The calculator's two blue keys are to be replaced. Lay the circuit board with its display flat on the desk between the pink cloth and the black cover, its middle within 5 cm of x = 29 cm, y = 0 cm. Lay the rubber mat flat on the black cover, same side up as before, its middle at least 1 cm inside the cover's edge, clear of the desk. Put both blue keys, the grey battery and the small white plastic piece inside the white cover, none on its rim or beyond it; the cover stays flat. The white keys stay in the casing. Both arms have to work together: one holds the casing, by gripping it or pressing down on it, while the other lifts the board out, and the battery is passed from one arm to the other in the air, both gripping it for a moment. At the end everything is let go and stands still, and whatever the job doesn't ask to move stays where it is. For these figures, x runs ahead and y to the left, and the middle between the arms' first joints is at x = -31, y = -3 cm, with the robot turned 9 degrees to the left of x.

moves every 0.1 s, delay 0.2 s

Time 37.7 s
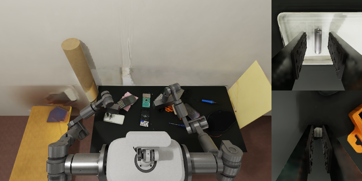C559 R560829402499600501595501530010e602782345 L451823388499600493597499478027e396777352

R500485500e494497503 L500493500
R500478500e493494505
R499481500
R500486501
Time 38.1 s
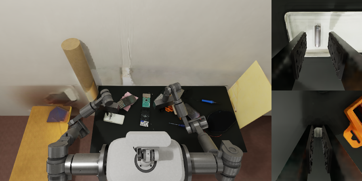C559 R561825401500600500595500530010e601781346 L451820388499600493597499478027e397776353

R500493500
R500498500
hold
hold
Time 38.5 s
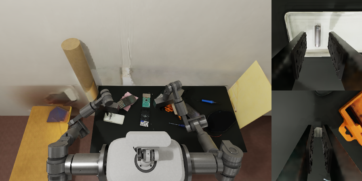C559 R561821401500600500595500530010e600779348 L451820388499600493597499478027e397776354

R493499499501501501500 L499495501
R486499497 L499489502500499499500
R469499493502501504500 L496485513501496496474
R455498491504501506500 L493483523501493493474
R443497488505501507500 L490487529502491492492
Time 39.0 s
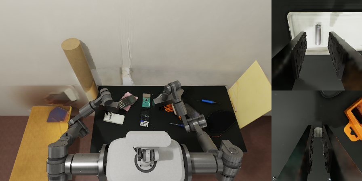C559 R555820401497600502596502528010e596780346 L451816390502600494598497480009e396774354

R437497486505501508500 L490491531503490491500
R434497485505500508500 L491494526502492492500
R433497485506500508500 L492495520502494494500
R433497485506500508500 L495497513501496497500
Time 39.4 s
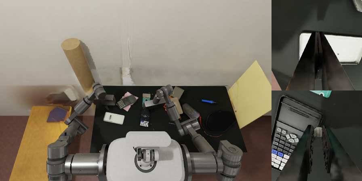C559 R529819396486599510596511527010e584782340 L447811402515599497599485493000e392772355

R434497484505500508500 L497498509501497498500
R434497484505500508500e477498488 L499499504
R434497485506500508500e480496491
R435496486506500507500
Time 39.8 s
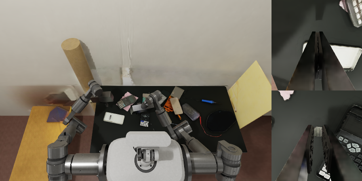C559 R501817390475595519594520527010e571782333 L446810406518598500598482497000e390771355

R436496485506500507500
R442497487506499507500e483493496
R448500488505499506500e497487517
R461508495504499504500
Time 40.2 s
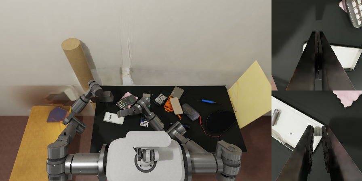C559 R474816384465590526591527530010e563780330 L446810406518598500598482497000e390771355

R472515499503499502500
R485518501e502492513
R493516504
R498512502
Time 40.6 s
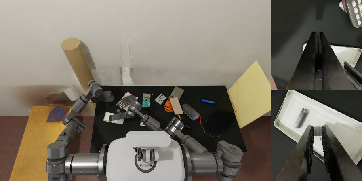C559 R461821383461587530590530531010e563777334 L446810406518598500598482497000e390771355

R500509500
R500504500500500500518
R500500500500500500518
R500499500500500500507
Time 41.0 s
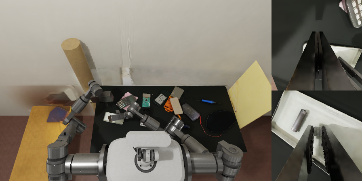C559 R461825384461587530590530531021e563777335 L446810406518598500598482497000e390771355

Re501497505
Re502497505
hold
hold
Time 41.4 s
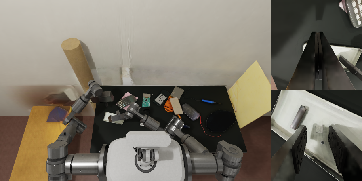C559 R461825383461587530590529531028e563776335 L446810406518598500598482497000e390771355

hold
R501494500
R501487499
R510478499499507499532
R517472499497514498532
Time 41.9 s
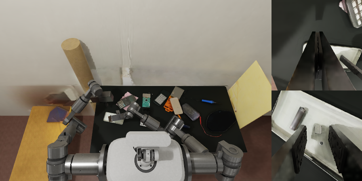C559 R462823383462587530590529531028e564775337 L446810406518598500598482497000e390771355

R527481500495525496514
R534492502494533494500
R537497503494534494500
R539497505493534495500e504463529
